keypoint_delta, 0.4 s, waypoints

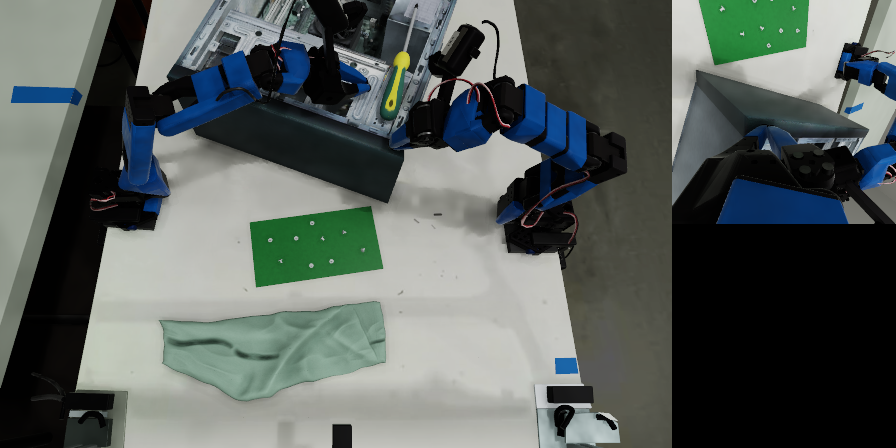R 86 495 296, -64 76 11, -77 -63 -12, 0. L 52 506 408, 81 51 29, 29 9 -95, 4. Camera 678, 3 94 34, 100 -4 0

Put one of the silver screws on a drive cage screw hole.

R501508502499501500499501500 L499505523496501514496502505
